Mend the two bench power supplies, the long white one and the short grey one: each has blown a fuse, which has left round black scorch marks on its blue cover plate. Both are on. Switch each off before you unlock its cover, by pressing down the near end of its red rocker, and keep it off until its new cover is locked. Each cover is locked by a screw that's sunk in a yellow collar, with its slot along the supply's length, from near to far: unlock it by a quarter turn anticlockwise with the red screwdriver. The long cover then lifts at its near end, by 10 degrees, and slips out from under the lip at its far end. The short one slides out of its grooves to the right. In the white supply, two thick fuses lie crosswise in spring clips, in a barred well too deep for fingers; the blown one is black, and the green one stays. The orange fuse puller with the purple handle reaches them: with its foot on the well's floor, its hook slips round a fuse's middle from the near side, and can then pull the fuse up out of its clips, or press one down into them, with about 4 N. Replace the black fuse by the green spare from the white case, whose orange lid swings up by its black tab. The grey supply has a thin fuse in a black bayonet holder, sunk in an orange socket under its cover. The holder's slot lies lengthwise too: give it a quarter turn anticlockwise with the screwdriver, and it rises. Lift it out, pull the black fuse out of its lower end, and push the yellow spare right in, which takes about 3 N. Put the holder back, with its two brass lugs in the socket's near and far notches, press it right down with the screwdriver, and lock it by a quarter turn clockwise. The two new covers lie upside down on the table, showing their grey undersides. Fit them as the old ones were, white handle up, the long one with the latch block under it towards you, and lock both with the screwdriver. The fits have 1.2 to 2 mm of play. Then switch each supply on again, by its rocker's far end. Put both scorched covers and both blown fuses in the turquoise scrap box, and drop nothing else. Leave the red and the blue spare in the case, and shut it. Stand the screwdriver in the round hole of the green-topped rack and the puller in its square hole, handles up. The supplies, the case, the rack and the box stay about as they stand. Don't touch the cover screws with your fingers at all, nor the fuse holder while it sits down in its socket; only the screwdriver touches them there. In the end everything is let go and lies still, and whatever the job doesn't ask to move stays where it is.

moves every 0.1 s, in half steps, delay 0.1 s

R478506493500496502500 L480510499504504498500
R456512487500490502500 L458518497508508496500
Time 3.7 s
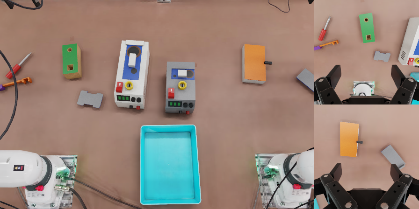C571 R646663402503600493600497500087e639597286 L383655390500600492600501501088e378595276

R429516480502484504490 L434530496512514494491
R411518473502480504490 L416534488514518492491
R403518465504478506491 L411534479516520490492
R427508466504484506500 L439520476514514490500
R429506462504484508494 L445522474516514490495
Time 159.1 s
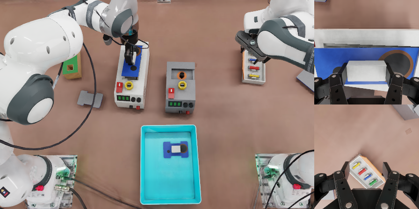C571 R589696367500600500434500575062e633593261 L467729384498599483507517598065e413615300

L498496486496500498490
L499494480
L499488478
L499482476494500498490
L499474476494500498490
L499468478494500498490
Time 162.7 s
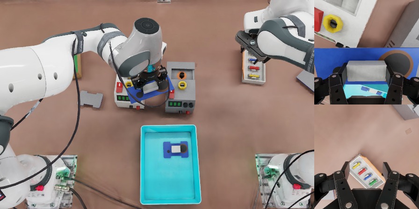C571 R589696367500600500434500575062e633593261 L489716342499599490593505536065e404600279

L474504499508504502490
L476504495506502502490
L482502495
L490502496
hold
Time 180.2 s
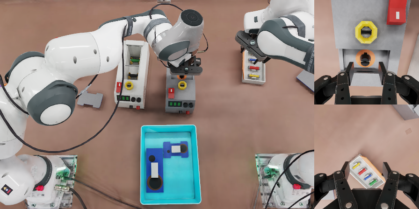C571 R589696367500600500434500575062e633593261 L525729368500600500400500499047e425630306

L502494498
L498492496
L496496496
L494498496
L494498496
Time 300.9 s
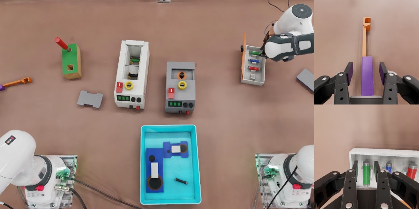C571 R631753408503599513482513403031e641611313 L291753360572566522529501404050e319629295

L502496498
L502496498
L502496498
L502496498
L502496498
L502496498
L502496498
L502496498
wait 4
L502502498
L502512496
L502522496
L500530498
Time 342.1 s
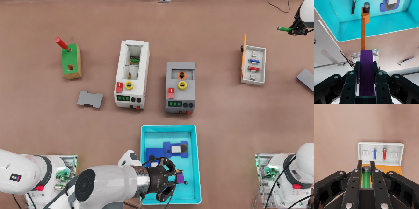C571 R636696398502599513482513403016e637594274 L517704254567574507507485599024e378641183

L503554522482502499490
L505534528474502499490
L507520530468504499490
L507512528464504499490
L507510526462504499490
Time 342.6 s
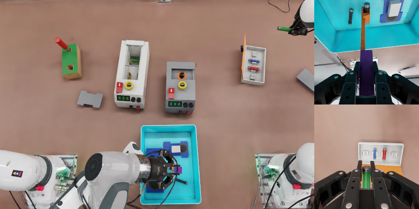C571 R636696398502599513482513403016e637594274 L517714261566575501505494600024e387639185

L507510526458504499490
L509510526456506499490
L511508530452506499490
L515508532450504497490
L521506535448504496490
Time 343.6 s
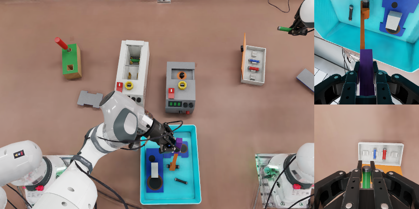C571 R636696398502599513482513403016e637594274 L519724283567564464503547588024e421621216

L502510490472512505490
L502508488476512505490
L498506492478510505490
L496504492482510505490
L496502492482510505490
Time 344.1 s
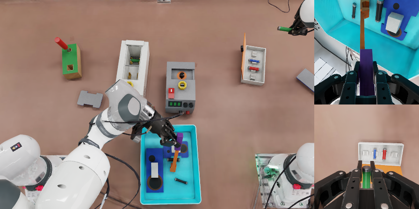C571 R636696398502599513482513403016e637594274 L520727286567559455504558581024e430620228

L496502492484510506490
L496502492482508505490
L496500492486508506490
L496496488488508506490
L496492484492508506490
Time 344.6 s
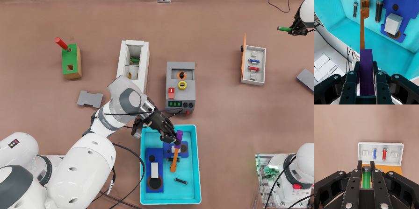C571 R636696398502599513482513403016e637594274 L520729289567555450504564577024e433621233

L497490482496510506490
L497490480496510506490
L495490480496508506490
L496490486496506506490
L496490492496504504490
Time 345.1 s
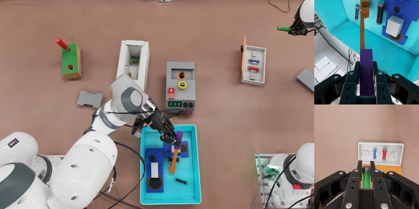C571 R636696398502599513482513403016e637594274 L520729287564556448505565576024e434621234

L498488496
L500488500
L500490502
L500492502
L500494500
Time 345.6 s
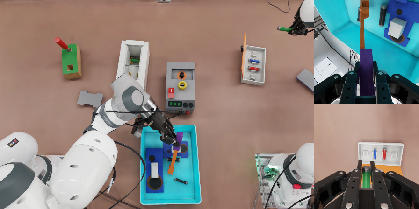C571 R636696398502599513482513403016e637594274 L519728286563556446506566575024e434621235

hold
hold
hold
hold
hold
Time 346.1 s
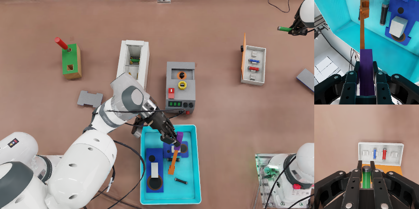C571 R636696398502599513482513403016e637594274 L520727286563555446506566575024e433620234

hold
R476502497496502502490 L498492496504498500490
R452502497490504504490 L498480492508498500490
R424504494484506506490 L498468486512498500490
R404504493480506509490 L497460480516498500490
R394502499476508511490 L497458478516498498490
R418504508480506511490 L495470482512498498490
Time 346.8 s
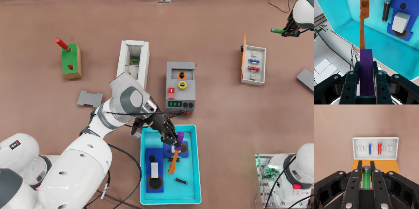C571 R627696395502600508479509403016e636594275 L520722285563558449506562578024e430618231

R414508511478506515490 L495464482514498498490
R408512511475506517490 L492458484516498498490
R394512507473508519490 L495444480520498499490
R408510509477506517490 L497456482516498500490
R404510507477506517490 L497452478518498501490
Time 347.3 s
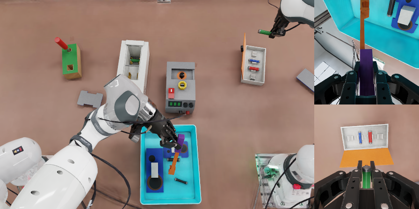C571 R612696393498600498474497403016e635596281 L519712281564562454507555583024e419614223

R400508501475506517490 L497448480520498499490
R388508497471508519490 L497436480524498499490
R406506499477506517490 L498450484520498499490
R404508497475506517490 L498448484522496501490e446516436
R400508493473506517490 L498446486526496501490e448528426
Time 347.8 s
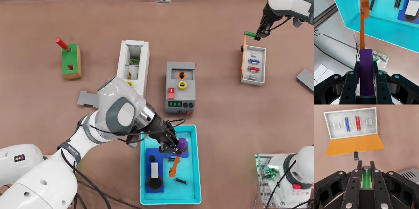C571 R598697390493599488471487405016e634598287 L519701276565564458508549587024e408612216

R388506487471508517490 L498434484530496501490
R406504493476506515490 L498446488528496501490
R402506489476506515490 L498442488530496499490
R400506483473506517490 L498438490534496499490
R391504477471508517490 L498428490536496499490
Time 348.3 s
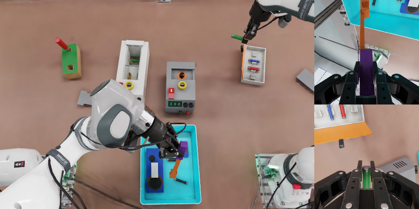C571 R585698386489597478467476409016e632600293 L519691272565567464509541591024e400613210

R408504485476506515490 L498440494532496499490
R406502483474506515490 L505446520532500497490
R403502477471506517490 L511452548534504495490
R391502471469508517490 L516450570536508493490
R409502479474506515490 L518456563532508493490e526510501
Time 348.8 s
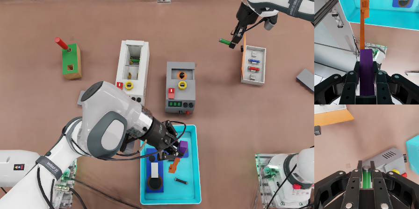C571 R571698380483593468464464414016e630602297 L518682275565571472510528596024e398616204

R409502475474504515490 L522464571530512493490e536498517
R405502471472506515490 L524474577528514493490
R397500463468506515490 L527476589526518491490
R413500471472506515490 L528482571520516493490
R409500469472506515490 L530482573518518493490
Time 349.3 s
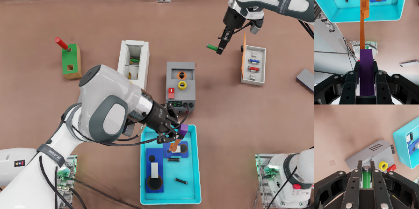C571 R558699374479589459462454420016e628605302 L519679290565573479516514598024e404615209

R407500467472506515490 L530480575520520491490
R399498459468506515490 L530478583522522491490
R415498470474504513490 L528480565518518493490
R423504470476504513490 L528480569518518493490
R429508468478504513490 L526480571520520493490
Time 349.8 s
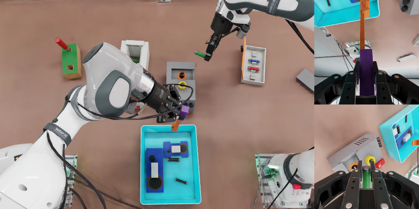C571 R547700367475584451461445426016e626607305 L520678304566573480524505597024e410611218

R429512464478504513490 L524480583522522491490
R441510470482502511490 L524482565518518493490e518478563
R447516470486502510490e480516515 L522480569518518493490e516476568
R451520471488502510490e482510509 L522480573520520491490
R453526469490504510490 L522478585524522491490
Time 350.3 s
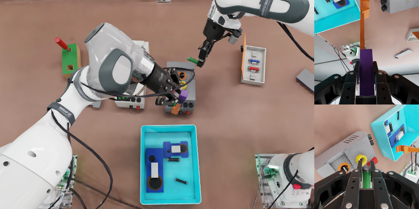C571 R540703361474580446462440430016e624608307 L520677318566573481532496595024e415608229

R461522475492504510490 L522480567520518491490
R467520481494504510490 L520478569520518493490
R472514485494504508490 L520480565520518493490
R474510487494504508490 L520482563520518493490
R474508487494502508490 L520484559520516493490
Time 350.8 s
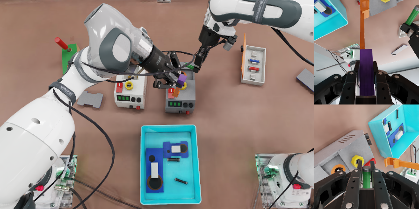C571 R537707357473579445462439431016e623608306 L519675333567572482540485590024e417605241

R474506489494504510490 L521484549516516494490
R476502491494504510490 L521486537516514494490
R478500493494504510490 L521486529514512496490
R480498495494502508490 L521488521512512496490
R480498495494502508490 L520490517510510496490
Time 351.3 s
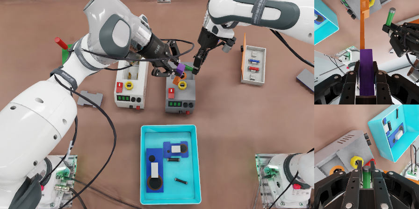C571 R536708356473579445462439431016e622608306 L518674341567572483544479587024e419605247

R480498495494502508490 L520490515510510496490
R482500497496502508490 L520490515510510496490
R488502500498500506490 L520490515510510496490
R494504502 L520492509508510498490
R496504502 L520492503506510498490
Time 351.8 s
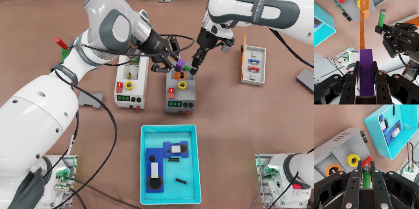C571 R534707355470577444462436433016e622609306 L518673345568572484546476586024e419605250

R498504502 L520492497506508498490
R498504502 L520492495506508498490
L518494493506508498490
L518494493506508498490
L516496494504506498490
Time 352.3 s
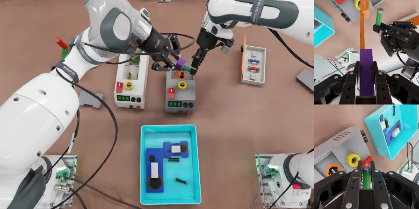C571 R534708355470577443463436433016e622609307 L519673345568572484547474584024e420605250

L510496498
L506498502
hold
hold
hold
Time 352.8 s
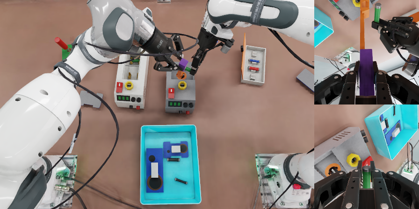C571 R534708355470577443463436433016e622609307 L521672345568572484549473583024e420605251

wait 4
R498498502
R496500502500500502490
R492504500500500504490
R488506500500498506490
R486510498502498508490
R486512498502498508490
R486514496502498508490
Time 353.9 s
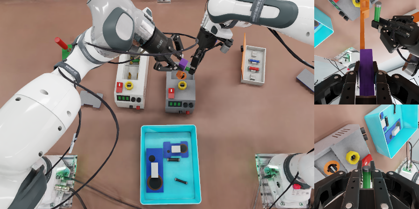C571 R532708356467576444466435432016e622609307 L521672345568572484549473583024e420605251

R486516494502498508490
R486516492502498508490
R488516492502498508490
R490516490500498506490
R492514488
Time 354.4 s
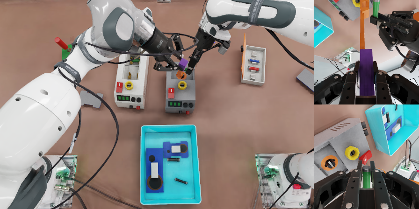C571 R529709356465575445470435430016e621610308 L521672345568572484549473583024e420605251

R492514486
R492512484
R495512482
R495510482
R497510480
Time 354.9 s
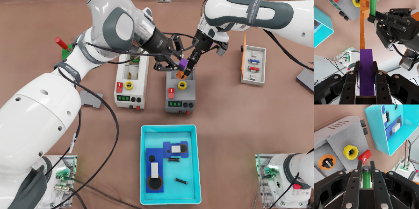C571 R528710355464575444471434430016e621610308 L521672345568572484549473583024e420605251

R497510480
R497510480
R497508480
R497508480
R497506480
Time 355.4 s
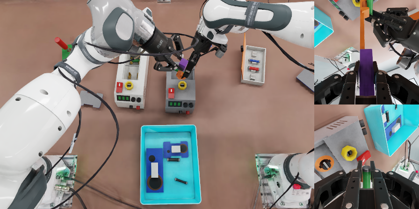C571 R527711354464575444471434431016e621610308 L521672345568572484549473583024e420605251

R497506480
R499506482
R500506484
R500504486
R502502488
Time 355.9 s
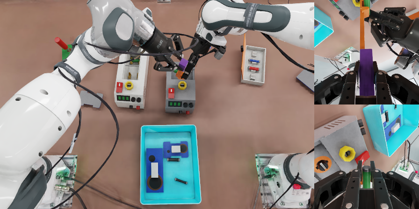C571 R526712353464575444471434431016e620610308 L521672345568572484549473583024e420605251

R502502490
R502502490
R502502490
R504500492
R506498494
R508496496
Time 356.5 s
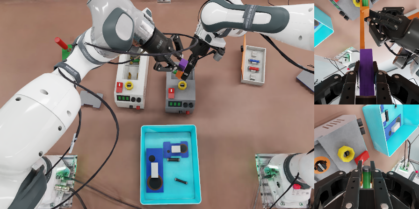C571 R525712352464575444471434431016e620610308 L520673345568572483548474583024e420605251

R508496496
R508496498
R506498500
R504498502
hold
